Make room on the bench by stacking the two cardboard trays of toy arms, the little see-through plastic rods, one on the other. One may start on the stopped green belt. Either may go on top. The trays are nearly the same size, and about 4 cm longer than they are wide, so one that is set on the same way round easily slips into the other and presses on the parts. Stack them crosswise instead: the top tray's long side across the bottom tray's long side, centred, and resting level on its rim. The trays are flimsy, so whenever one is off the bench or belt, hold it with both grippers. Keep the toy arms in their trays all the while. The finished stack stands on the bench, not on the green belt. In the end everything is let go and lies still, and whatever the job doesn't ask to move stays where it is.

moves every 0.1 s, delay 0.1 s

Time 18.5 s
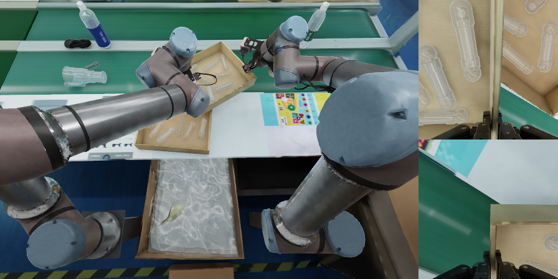C568 R540663397475590535419500441009 L459663382475590535419500441009

R490500498501495500492 L494502482500495500491
R490500498500495500492 L494502481500494500491
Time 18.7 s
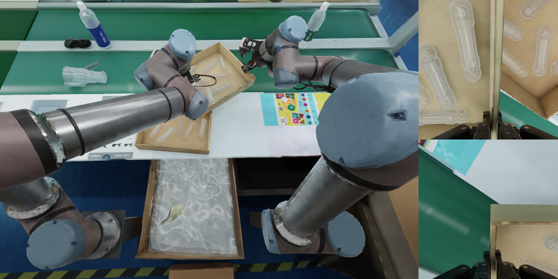C568 R538663397474590534421500439009 L458663379474590535421501439009

R489500498500494500492 L493502479500494501491
R487500497500493500492 L493502478500493501491
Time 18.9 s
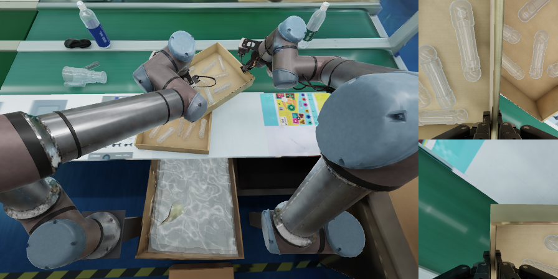C568 R537663397473590534422500438009 L457663377473590534422501437009

R487500498500493500492 L493501477500493501491
R486500497500493500492 L492502476500493500491
